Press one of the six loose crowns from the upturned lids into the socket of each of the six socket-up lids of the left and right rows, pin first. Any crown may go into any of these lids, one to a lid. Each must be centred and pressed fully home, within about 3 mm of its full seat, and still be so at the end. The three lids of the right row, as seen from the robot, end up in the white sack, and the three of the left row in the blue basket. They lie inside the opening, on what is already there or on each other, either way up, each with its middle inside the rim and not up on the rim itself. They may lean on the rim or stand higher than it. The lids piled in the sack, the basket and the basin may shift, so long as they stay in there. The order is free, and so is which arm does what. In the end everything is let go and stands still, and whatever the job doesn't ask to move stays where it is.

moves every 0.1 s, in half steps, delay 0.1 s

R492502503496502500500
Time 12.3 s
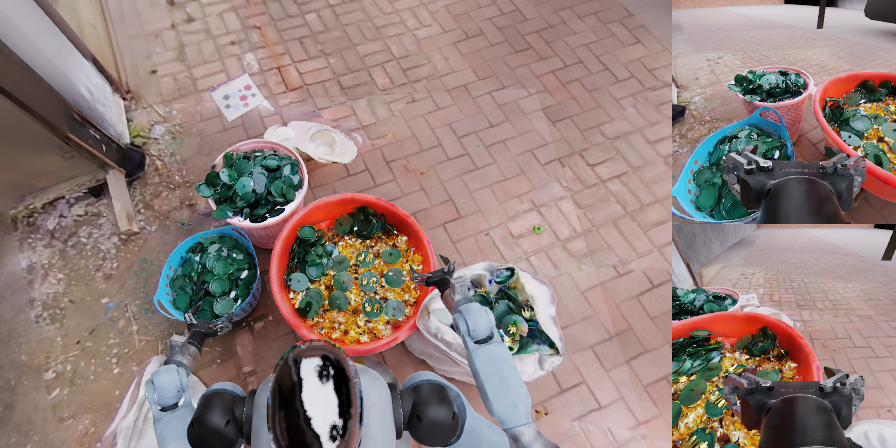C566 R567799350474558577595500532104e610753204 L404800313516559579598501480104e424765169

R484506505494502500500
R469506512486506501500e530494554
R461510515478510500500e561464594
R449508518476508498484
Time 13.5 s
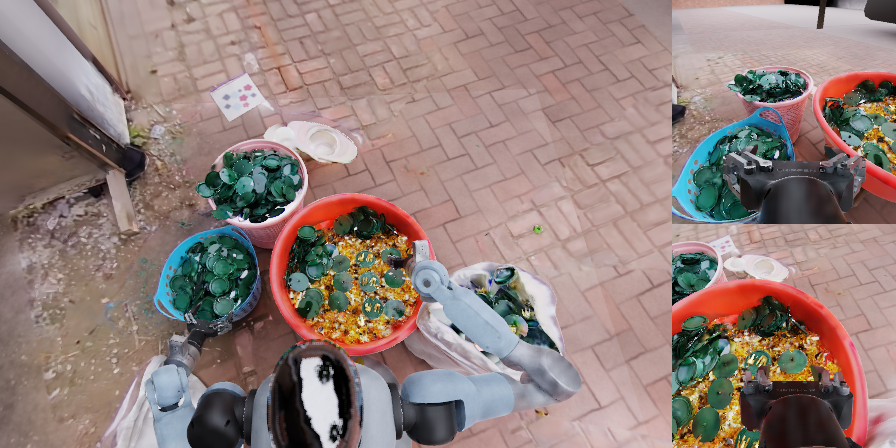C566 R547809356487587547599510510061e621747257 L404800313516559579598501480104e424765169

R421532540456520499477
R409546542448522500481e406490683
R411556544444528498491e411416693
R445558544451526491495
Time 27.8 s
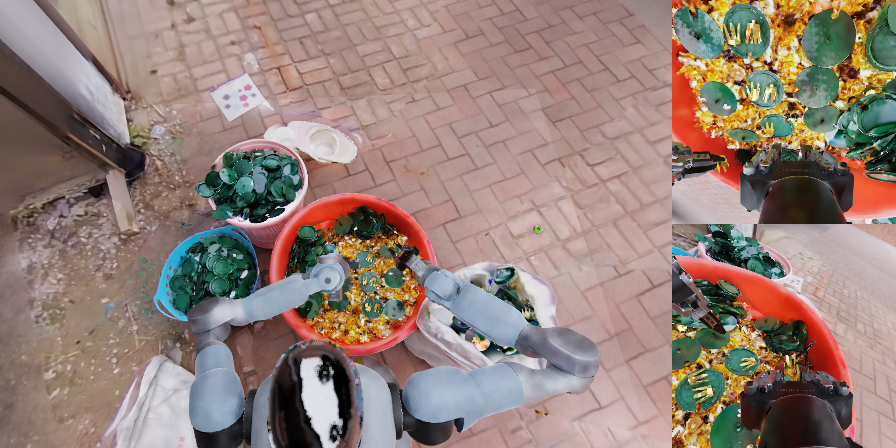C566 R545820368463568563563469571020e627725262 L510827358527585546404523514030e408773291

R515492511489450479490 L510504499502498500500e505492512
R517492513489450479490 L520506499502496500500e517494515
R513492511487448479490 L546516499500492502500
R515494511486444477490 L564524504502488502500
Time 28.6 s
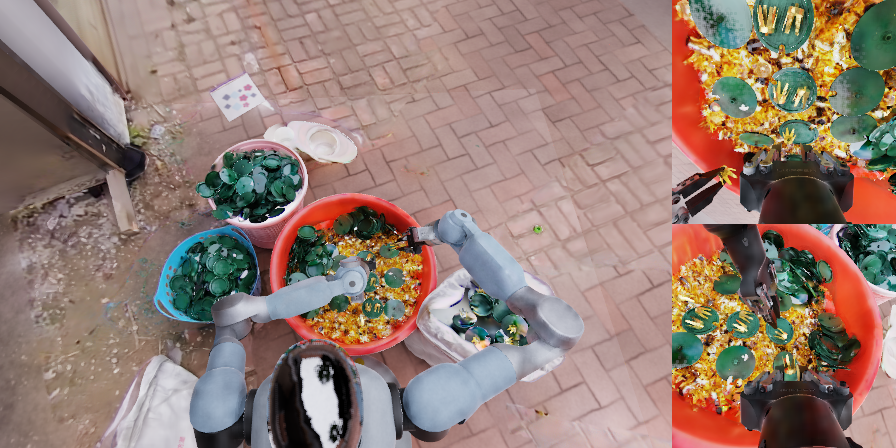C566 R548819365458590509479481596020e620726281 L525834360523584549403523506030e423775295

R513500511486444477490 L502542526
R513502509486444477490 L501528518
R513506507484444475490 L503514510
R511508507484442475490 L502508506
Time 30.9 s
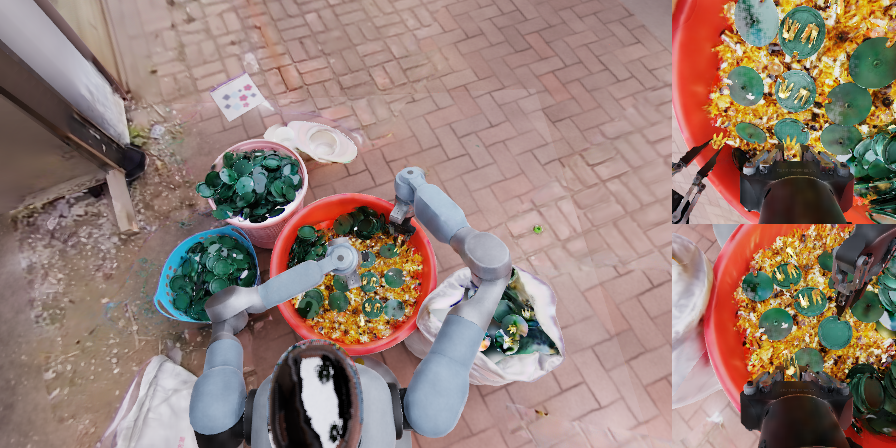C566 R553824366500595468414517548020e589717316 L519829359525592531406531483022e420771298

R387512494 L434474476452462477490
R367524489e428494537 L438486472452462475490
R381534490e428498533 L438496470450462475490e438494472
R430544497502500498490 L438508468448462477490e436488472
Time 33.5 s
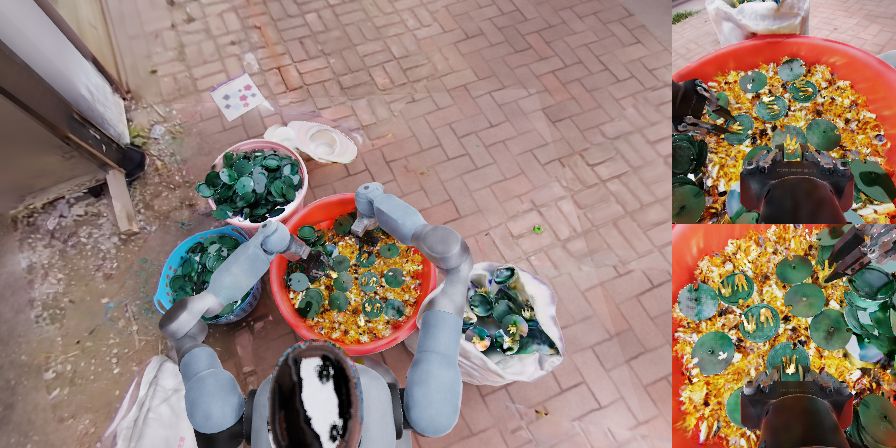C566 R523841363500595469414516549028e568722325 L495831342561577480454513412022e393766288

R499468512 L543518477e509498511
R500436522 L519528489
R500424530 L506532500
R502434524e500454504 L504534502
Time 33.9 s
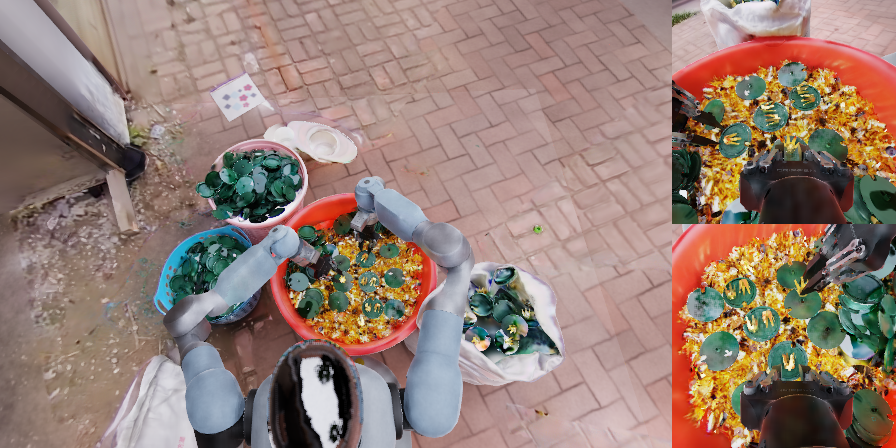C566 R523833365501595468414517548028e568719325 L502835339561577479454513412022e395766289

R503464512e494464504 L502532502
R504488506 L502530500
R504502500 L502526500
L502526500e502498506
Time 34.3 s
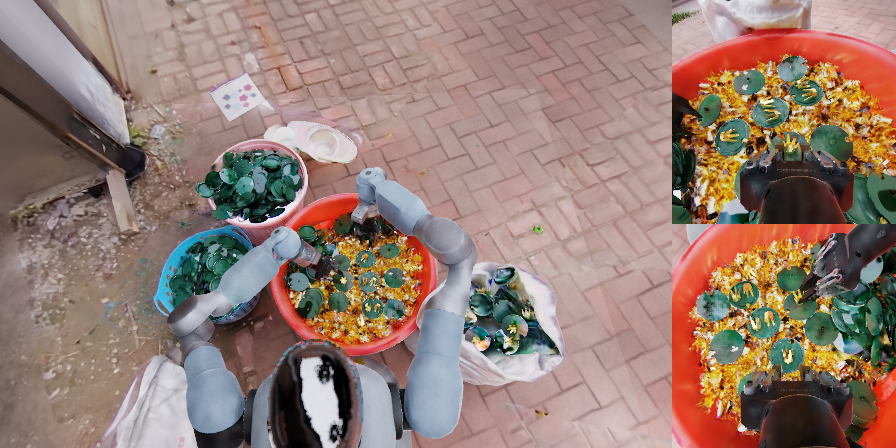C566 R523827368500595469414516549028e568713326 L503839340561576479454513412022e397768289

L500524498e500496506
Re492486503 L498520494
Re492486503 L498518494
R504498504 L498518494
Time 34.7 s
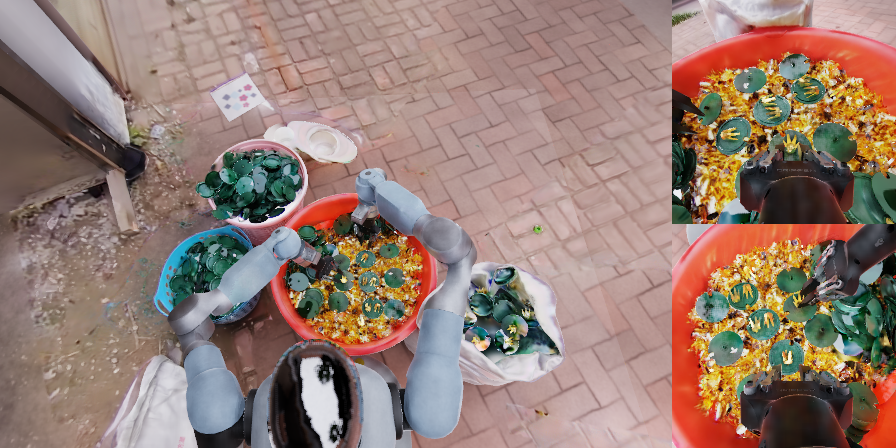C566 R523827367500595468414516549028e567712326 L503840341562576480454514412022e397767290

L497518492
L497518492
L497512492
L497506492
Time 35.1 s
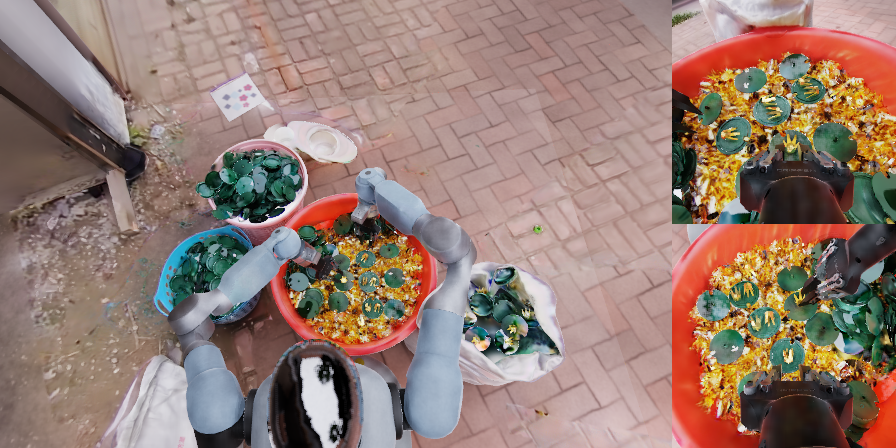C566 R523827368501595469414517548028e567712326 L503840341562576480454514412022e397767291

L498500496
L498492502
L498466502
L498442500
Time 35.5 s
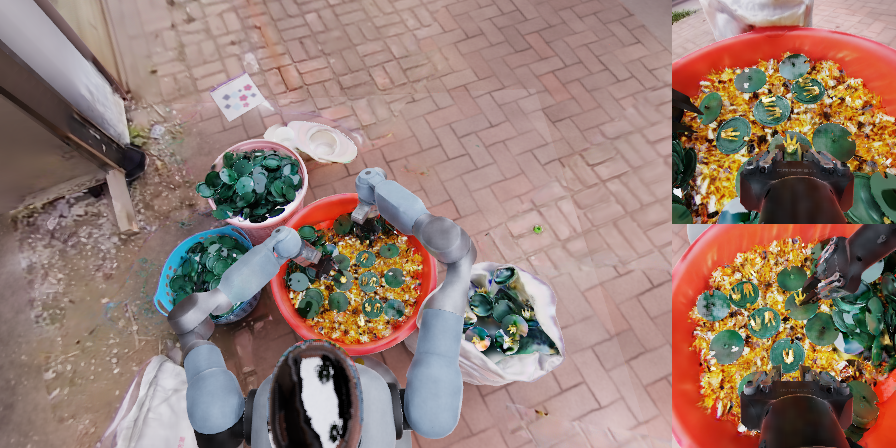C566 R523827368500595469414516549028e567712326 L503840341561577479454513412022e397767291

Re494486502 L502444502
Re492486503 L502462502
L502482498e490486507
L502492498e492488507
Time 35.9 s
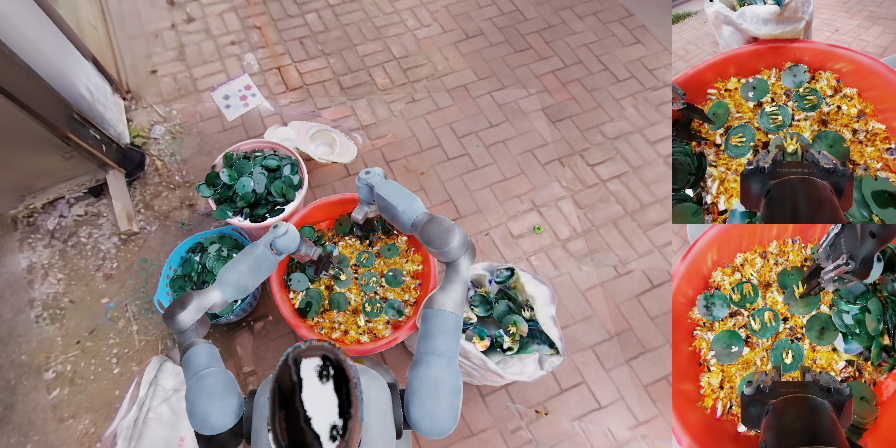C566 R523827368500595469414516548028e566710327 L502831341561577479454513412022e395764292

hold
hold
hold
hold
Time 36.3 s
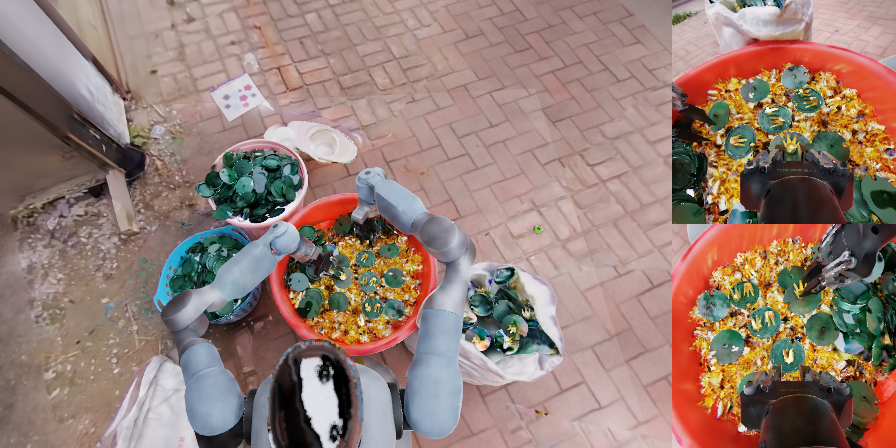C566 R524827368501595469414517548028e566710327 L502830341561577479454513412022e394762293

hold
hold
R498486496504500500500 L498480500
R498470494506498498500 L494460500
R495464484521494489500 L468422506500494498490
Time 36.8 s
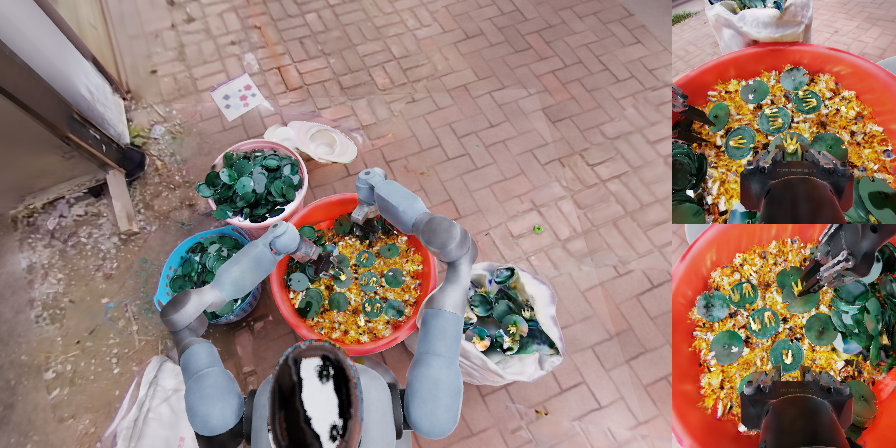C566 R523825367501595470414516549028e567707326 L502828340560577479454512412022e393761292

R488468475535490482500 L445396510500488496490
R481488455541484477500 L407406518500478496490
R481508451546482473500 L389424516498472496490
R487536453540484475500 L367454515496468496490e410456420
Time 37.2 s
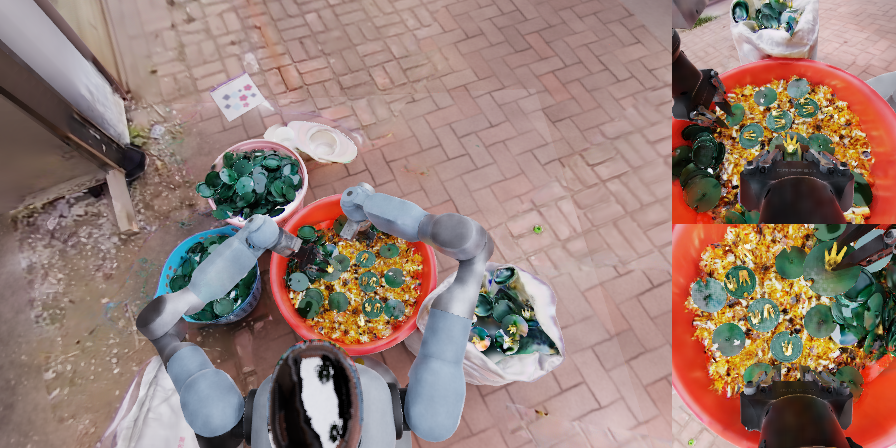C566 R522821366516599499414515549028e569695324 L488810343564575485465512407022e381754286

R491554461535486480500 L367470515498470494490e420456415
R504554476519492487500e483538511 L359490516498468496490
R505546480504494494500e501544508 L359498516496468496490
R504524498 L359512516496468496490
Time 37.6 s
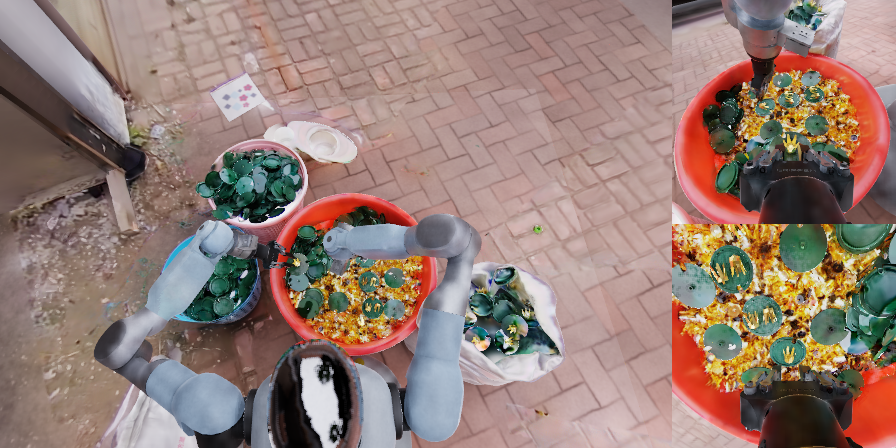C566 R521830360527594521412516545028e563696326 L461804346569572499488510401022e365746269

R502508500 L357520520496466496490
L355532516494466496490
L355538518494466496490e482488443
L357548516494466496490e489498453
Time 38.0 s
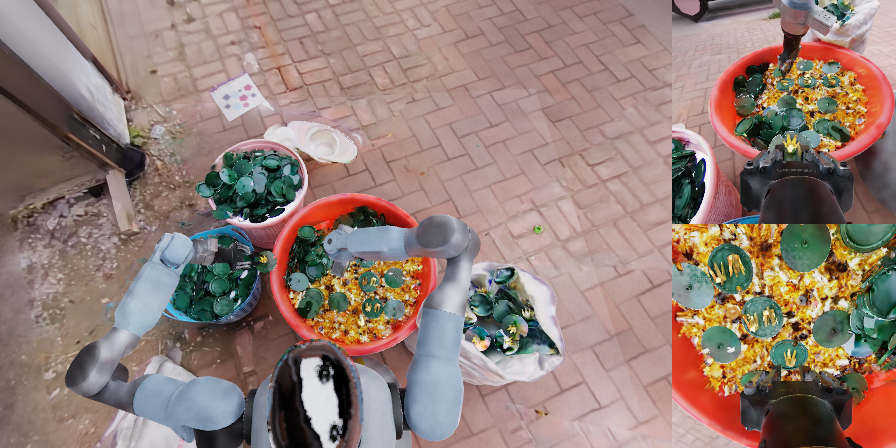C566 R521832360528594521412516545028e563699326 L436807349571570511508508401022e358739256

Re514514499 L361554516496466496490
Re516516499 L361566516496466496490
R500502496 L365574513494468496490
L375590513494468496490
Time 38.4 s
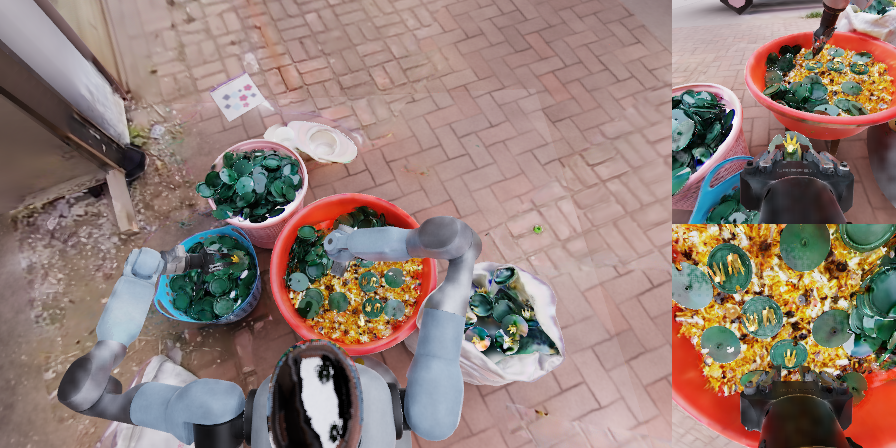C566 R521832360528594521412516545028e565700326 L406818354568568527533504406022e357739248

L385600512494468496490
L410608506494474498490
L432608503496480498490e533568520
L464594498498490498490e536566522
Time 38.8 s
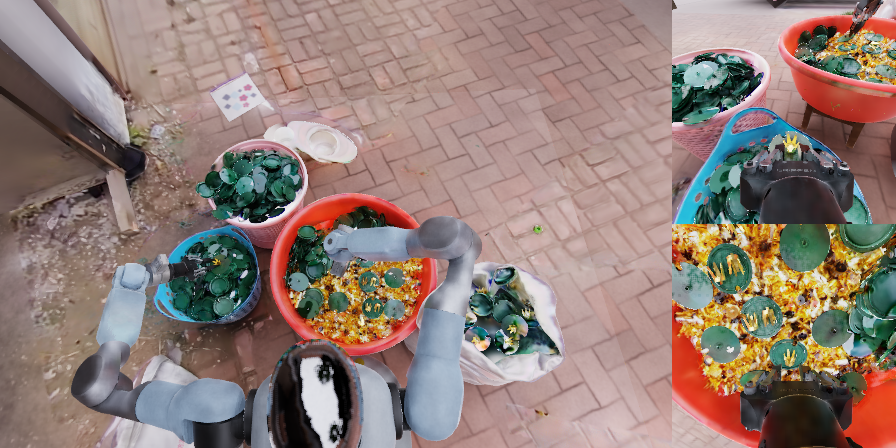C566 R521832360528594521412516545028e565701326 L386837357564567538550501414022e360747250

Re512512497 L478578498498494498490
Re512514497 L486558501
L492548501
L496534498
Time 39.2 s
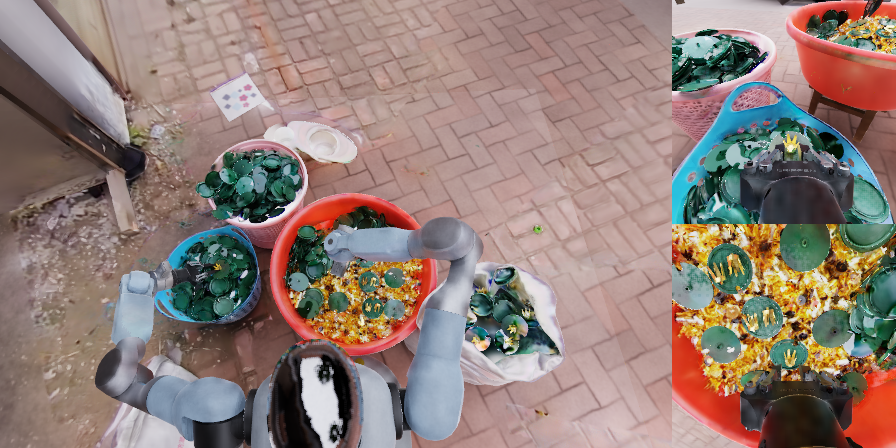C566 R521832360528594521412516545028e566702326 L383850357563567539553499415022e366756255

L496524496
L496510498
L498506498
L500504498
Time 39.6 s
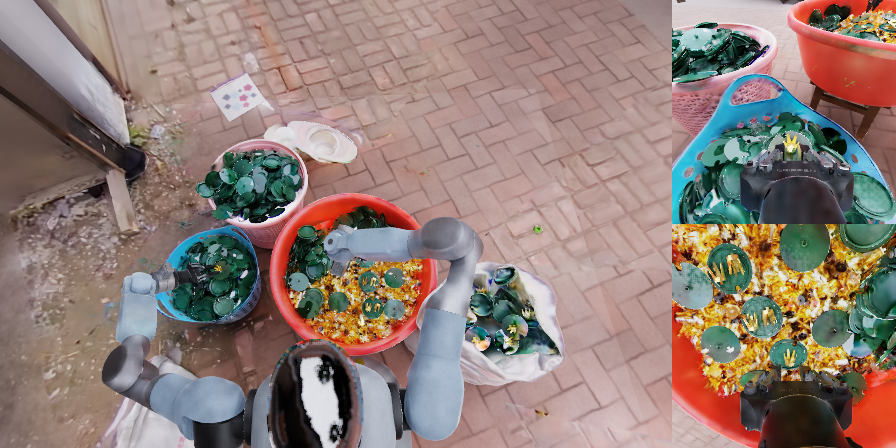C566 R521832360528594521412516545028e566702326 L383855357563567539554499416022e368758257

L500504496
L500502496
L500502496
L500502496
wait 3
